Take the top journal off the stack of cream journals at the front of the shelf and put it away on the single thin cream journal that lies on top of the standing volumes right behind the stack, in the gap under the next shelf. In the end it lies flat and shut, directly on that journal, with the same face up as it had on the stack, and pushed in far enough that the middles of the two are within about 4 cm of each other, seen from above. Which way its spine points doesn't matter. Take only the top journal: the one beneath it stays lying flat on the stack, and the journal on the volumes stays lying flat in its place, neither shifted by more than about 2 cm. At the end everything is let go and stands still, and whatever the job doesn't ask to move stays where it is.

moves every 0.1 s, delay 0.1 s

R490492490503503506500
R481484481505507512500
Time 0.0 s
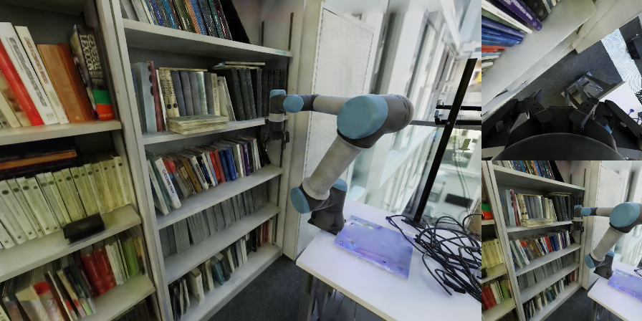C521 R547584508501600501600499508085

R468473467507510518500
R458465457509512522500
R451460449509513524500
R448456445510513525500
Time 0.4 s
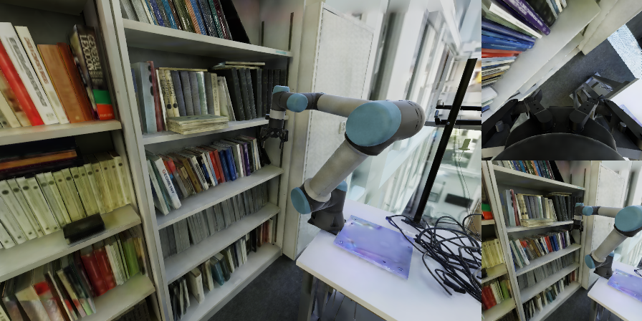C521 R540578502489599507599511501085

R446455442510513526500
R445454441510513526500
R459465454507510520500
R459465454507510520500
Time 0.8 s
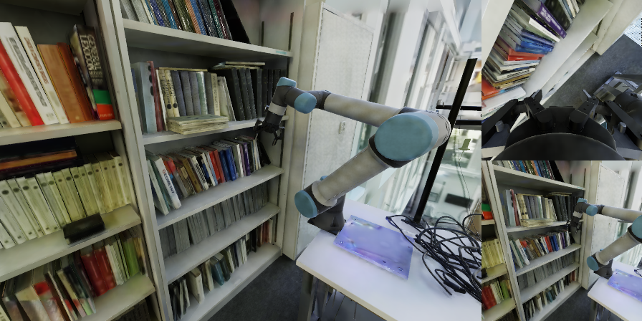C521 R527567490470594518594532492085

R458464453507510521500
R454461449508511522500
R450457446509512524500
R452459447509513525500
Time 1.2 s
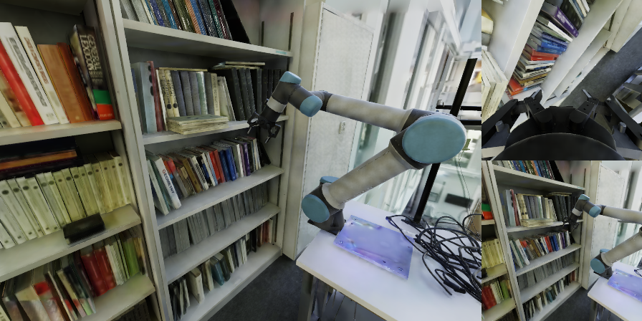C521 R517557479456586528586548487085

R454461450510513526500
R461471461510513526500
R467482472510513526500
R472490481510513526500
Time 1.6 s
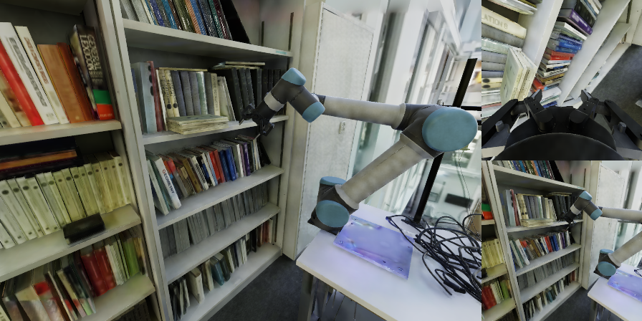C521 R504547466442570542570569483085

R476496486509514526500
R478499489509514526500
R479501491510514526500
R480501492510514526500
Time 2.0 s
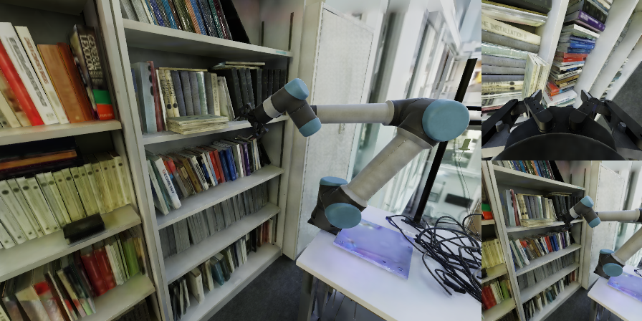C521 R499545464435554553554582482085

R480502492510513526500
R481502492510513525500
R481502492510513525500
R481502492510514525500
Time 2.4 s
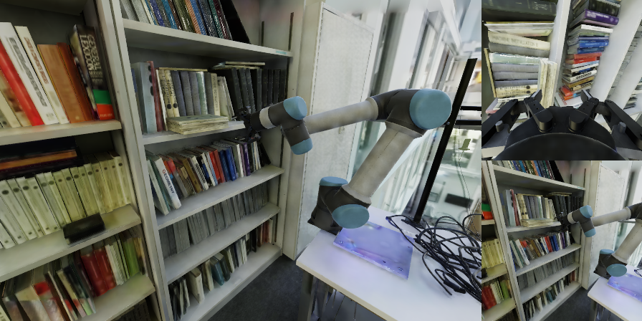C521 R493544462431534564532593485085

R481503492510514525500
R481504492507511519500
R481504491505507513500
R480504491503504507500
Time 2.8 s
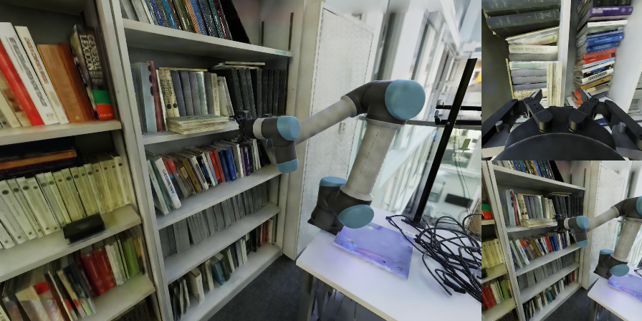C521 R488544461434515574512599490085

R478503491501502503500
R477502491
R482501493
R482501493
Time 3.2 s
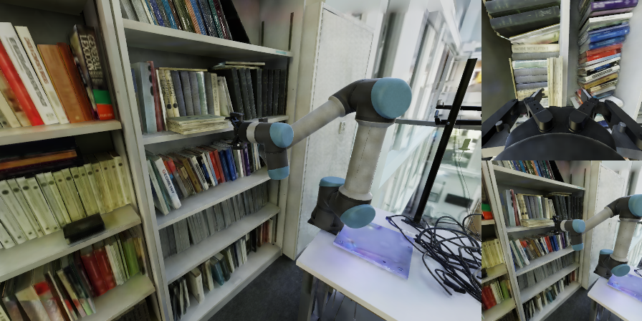C521 R482545458435511576507599492085

R482501493
R480501492
R478501492
R477501492
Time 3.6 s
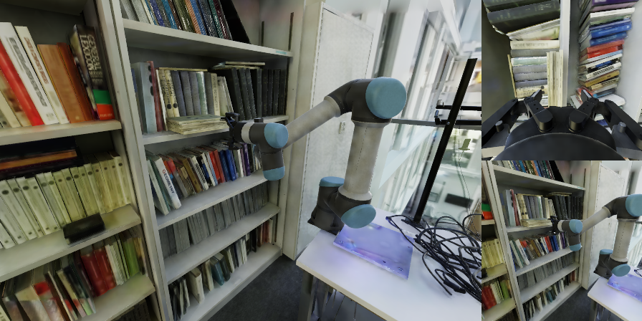C521 R478545457436511576507599492085

R482501493
R482502493
R482502493
R480502492
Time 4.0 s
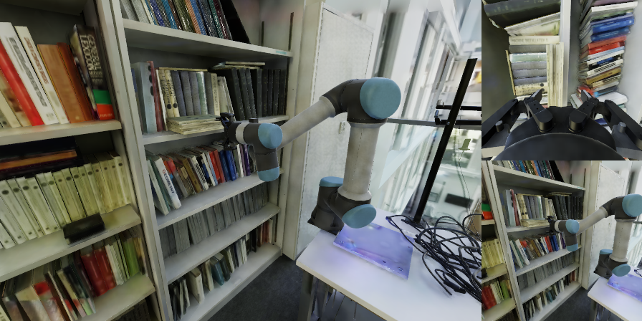C521 R473545455436511576507599492085

R478501492
R477501491
R482501493
R482501493
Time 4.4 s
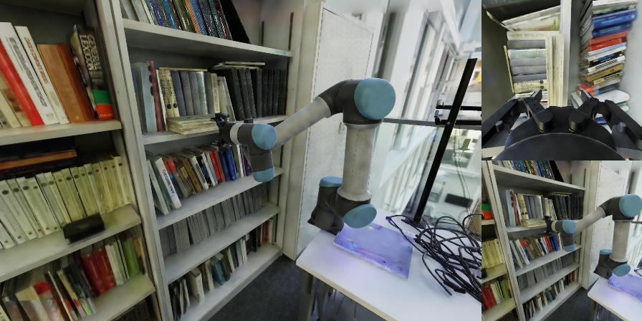C521 R469545454436511576507599492085

R481502493
R480502492
R478502492
R477502492
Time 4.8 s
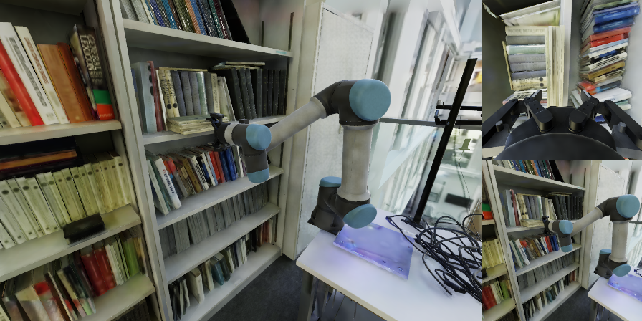C521 R465545452436511576507599492085

R482501493
R482501493
R483501493
R483502493
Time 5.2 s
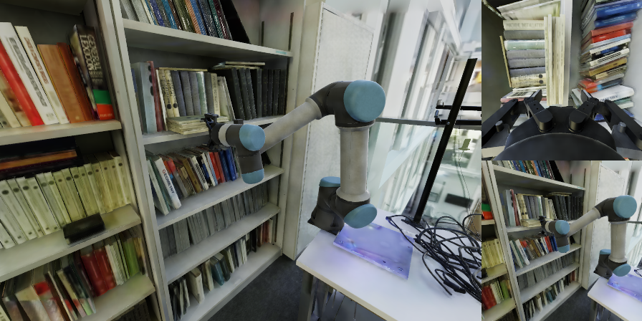C521 R460545451436511576507599492085

R483502494
R484502494
R485502494
R486502494
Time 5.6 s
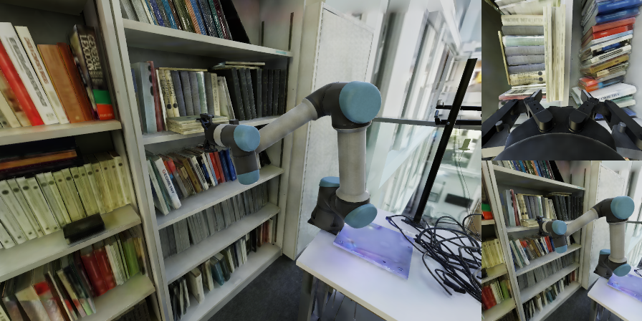C521 R455545449436511576507599492085

R488502495
R482495493
R475489491
R478490492
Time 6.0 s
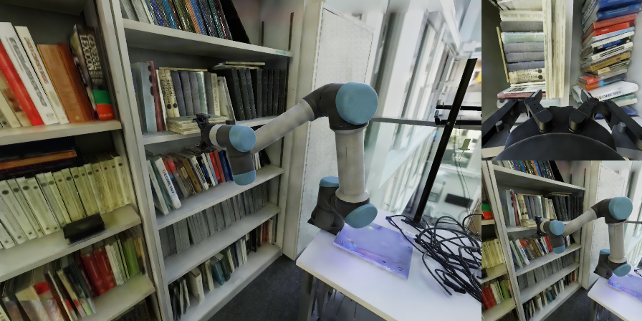C521 R452544448436511576507599492085

R483492493
R490496496
R495499497
R498501498
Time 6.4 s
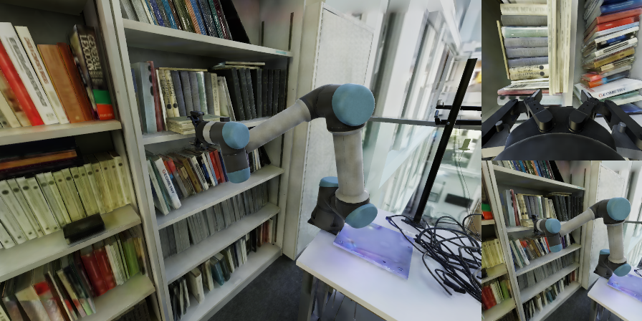C521 R448542447436511576507599492085

R499501499
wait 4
R495502499
R489504498
R484506497
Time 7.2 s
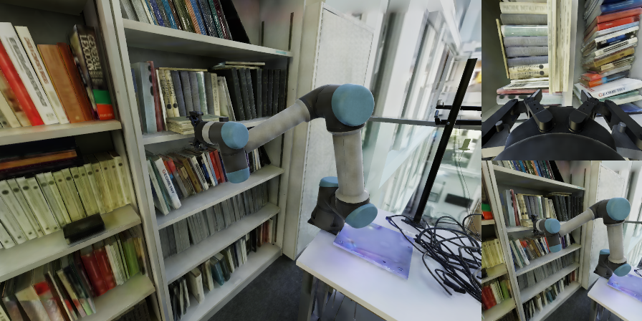C521 R447542446436511576507599492085

R482506496500501501500
R480506496
R479506497
R478506497500502500500
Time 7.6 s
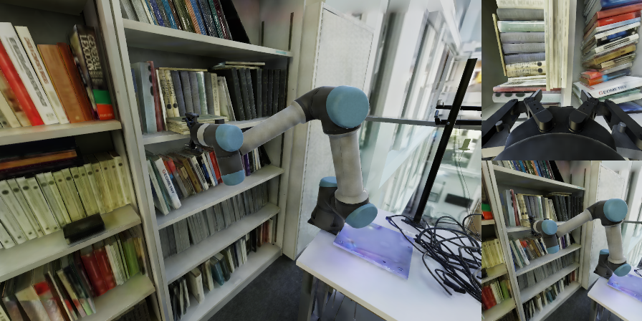C521 R443544445436511576507599492085

R480506497
R480505501
R480505505
R479504508
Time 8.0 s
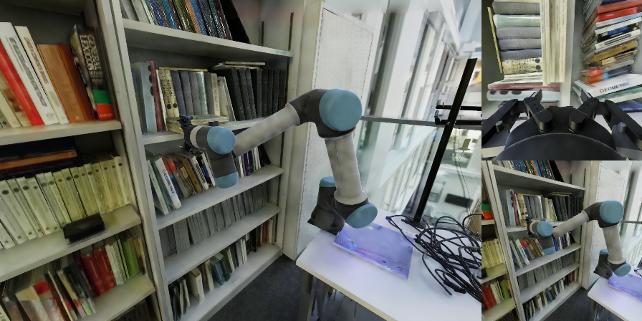C521 R438545445437511577507599492085

R481503510
R483502513
R484501516
R485501518
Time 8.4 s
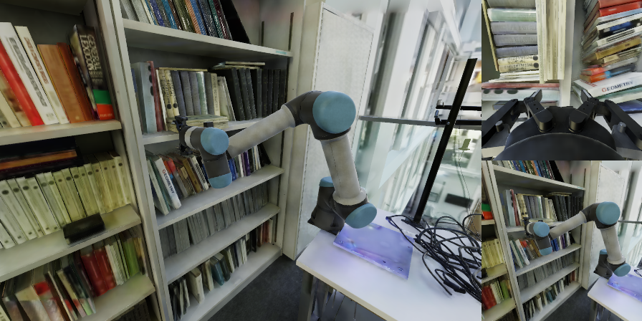C521 R434546446437511577507599491085

R486500518
R488500518
R490499518
R496499516
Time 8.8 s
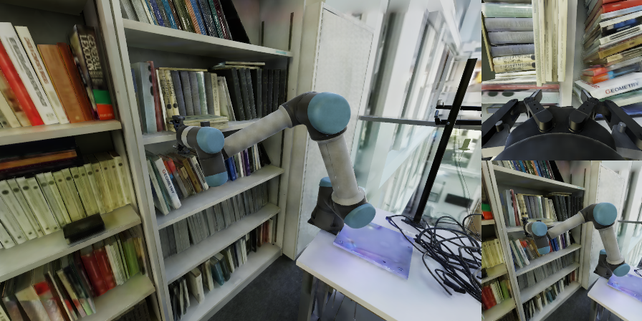C521 R430546450437511577507599491085

R503499514
R510499510
R517499507
R522498505
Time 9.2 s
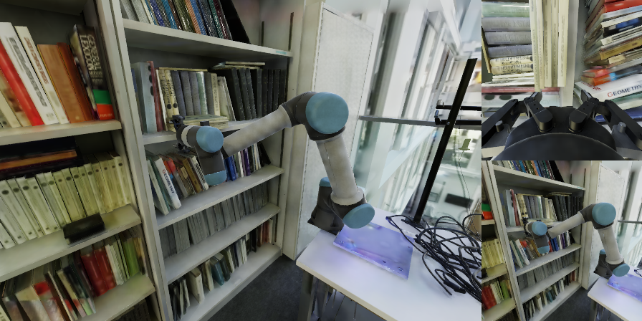C521 R430547453437511577507599491085

R519498504
R520498504
R521498504
R523498503
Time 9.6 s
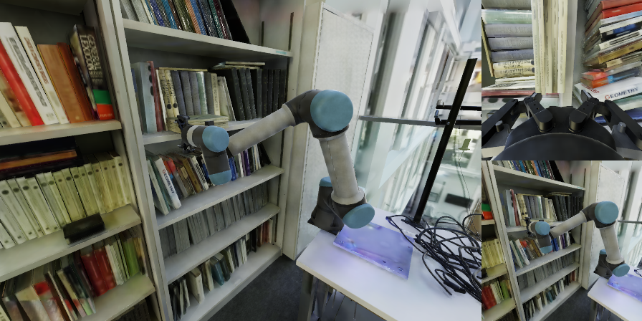C521 R434547454437511577507599491085

R519498503
R521498503
R522498503
R524497502
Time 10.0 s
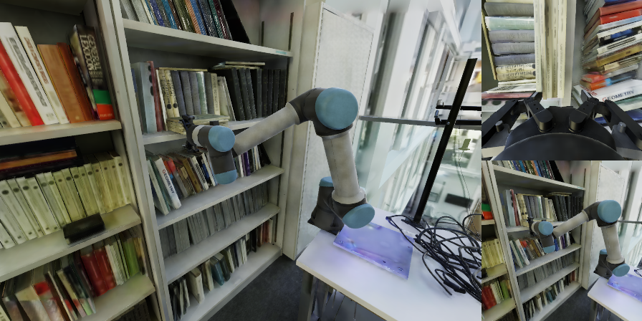C521 R439547454437511577507599491085

R520498502
R521497502
R521498502
R523498502
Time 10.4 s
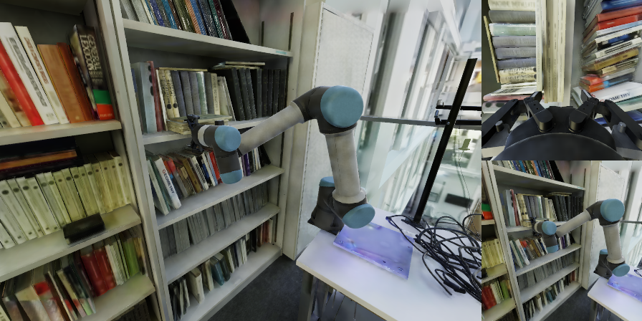C521 R444546455437511577508599492085

R520498501
R516490500
R512483499
R513481500501500502477
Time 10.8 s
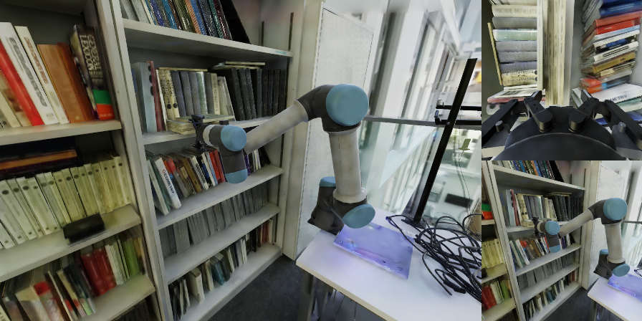C521 R448545455437511577507599492085

R515481502502499502477
R517483504503498503477
R517486505503498503490
R517488505503498503490
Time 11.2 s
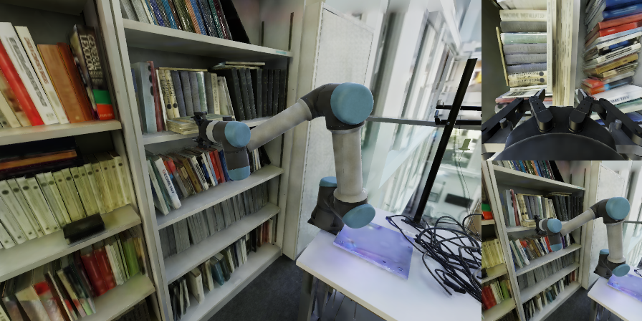C521 R451542455436509577506600493067

R516490505503498503500
R515491505503498503500
R511493504502499502500
R510494505502499502464
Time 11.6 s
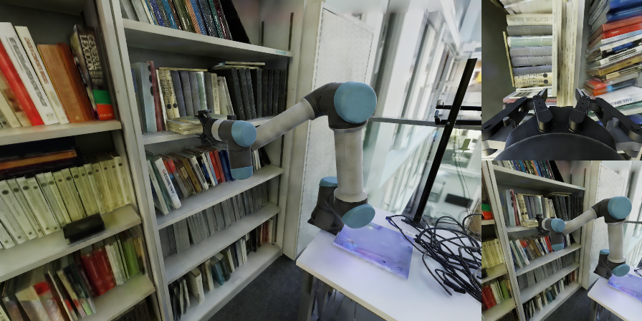C521 R454539456435506576504600495062

R510495505502499501464
R510495505502499501464
R510495505
R509495505501499501477
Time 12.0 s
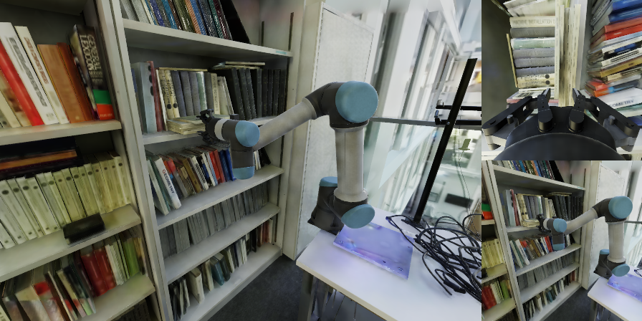C521 R456538456434504575503600497035

R508495505501499501491
R508496505
R507497505501499501500
R507497504
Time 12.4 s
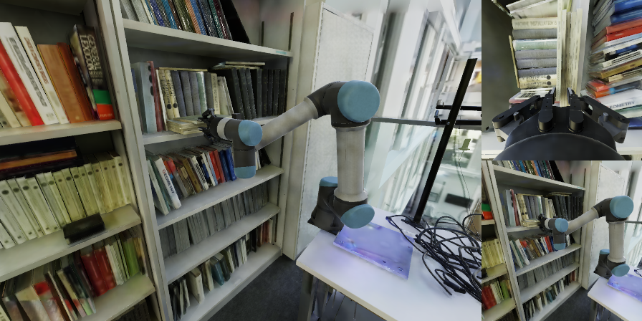C521 R458537457433503574502600498026

R506497504
R506497504501499501500
R506497504
R506497504
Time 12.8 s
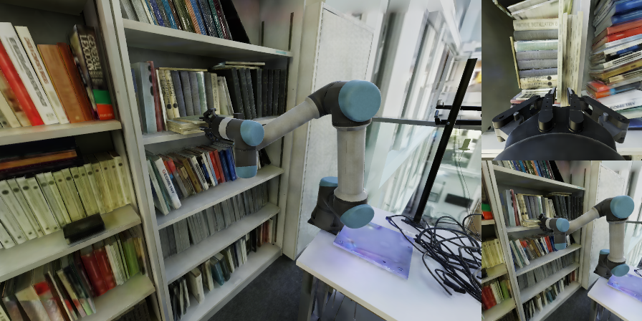C521 R459537458433502574502600498026

R505497503
R505497503
R505497503501499501500
R505497503
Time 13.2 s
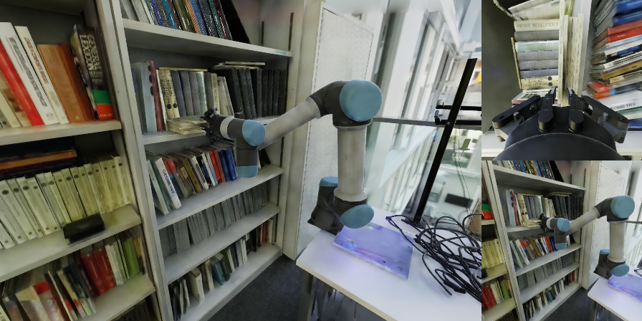C521 R460537458432502574501600499026

R505497503
R506497503
R505497503
R504498503
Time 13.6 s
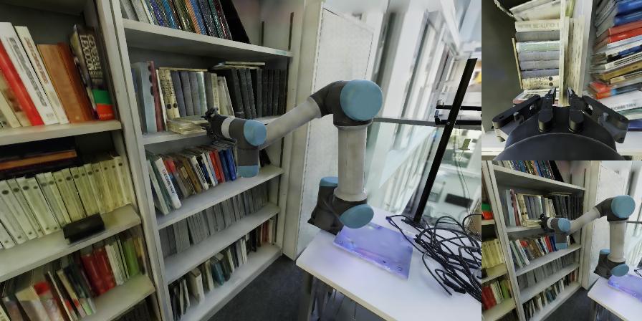C521 R460536458432501573501600499026

R504498503
R503499502
R503499502
R502499502
R502499502
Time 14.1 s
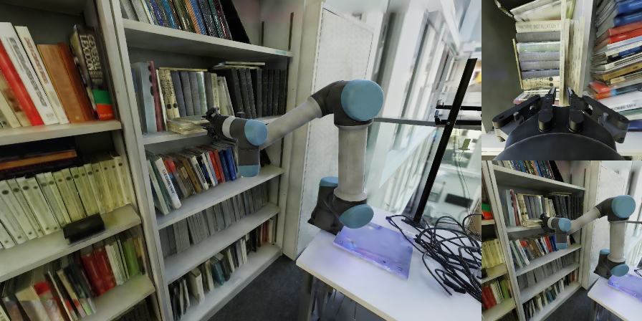C521 R461536459432501573501600499026

R501499501
hold
hold
hold
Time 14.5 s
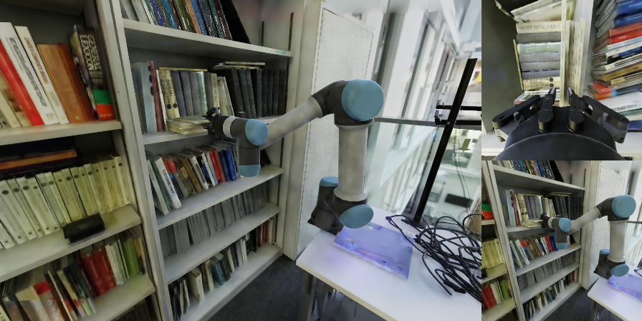C521 R461536459432501573501600500026

hold
R495500504
R491500508
R491500508
R492500507500500500474
R495501504500500500474
R496501502500500500474
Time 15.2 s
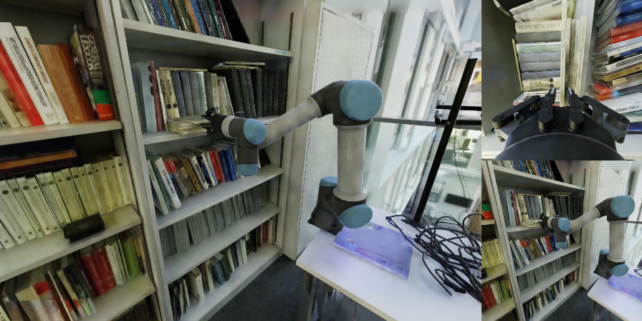C521 R460535461432501573500600500026

R497501501
R498500500500500500487
R498500500500500500490
R499500500500500500490
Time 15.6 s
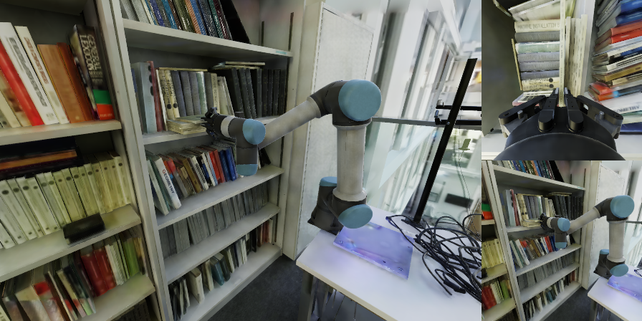C521 R459536461432501573501600500010

R499500500500500500490
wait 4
R502493499
R503486498
R502467496500501501490
R501450494
R497432493501503501490
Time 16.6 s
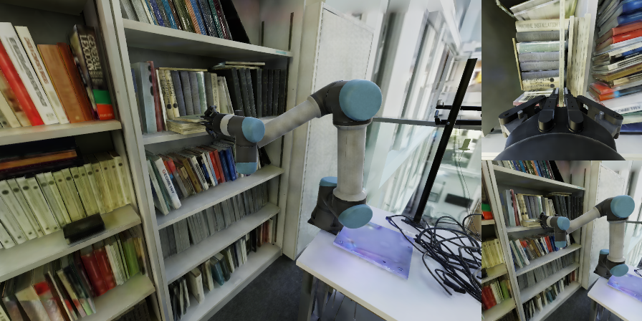C521 R459533461432501573501600500010

R492419492501505502490
R489411491502506502490
R491429493501505502490
R490427493501506501490
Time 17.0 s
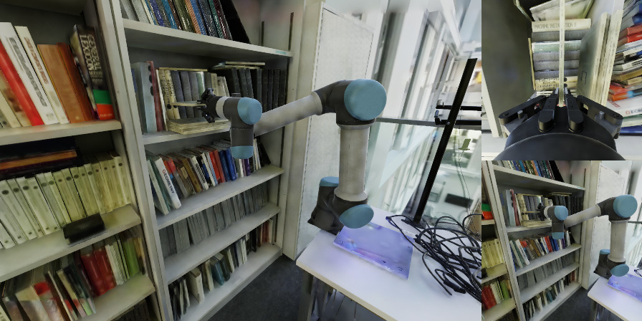C521 R457516460434500576500600500010

R488426493501506501490
R486419492501507501490
R484412492501507501490
R488431493501506501490
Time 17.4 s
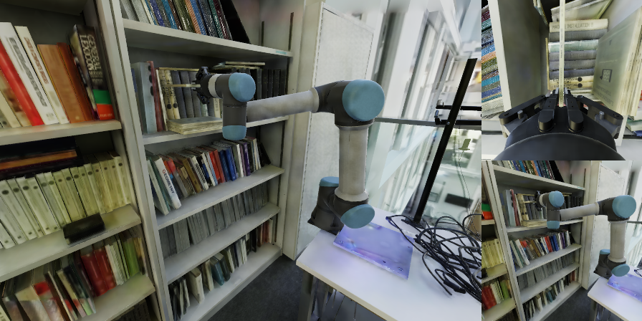C521 R454498458438498579499600501010

R488429493501506501490
R492450495501504501490
R495465496501503501490
R497479497
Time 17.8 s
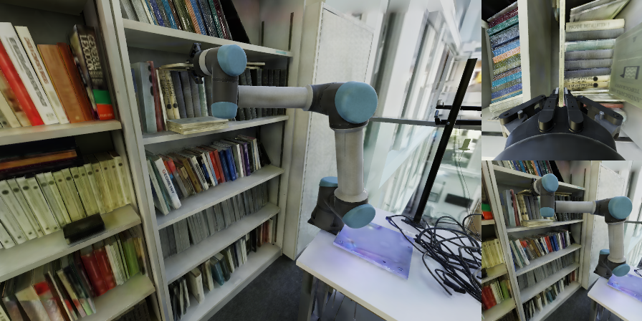C521 R450481457442497582498600502010

R499489497
R500495498
R500498498
R501499498
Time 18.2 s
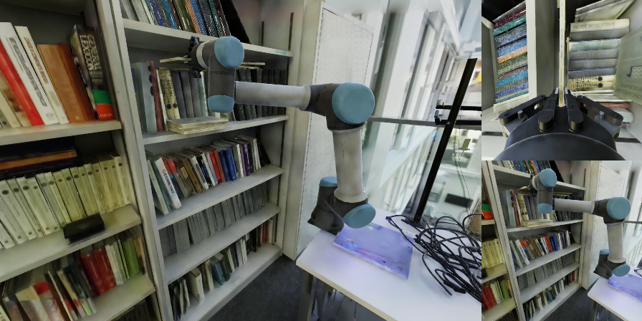C521 R450478457443496582498600503010

hold
hold
hold
hold
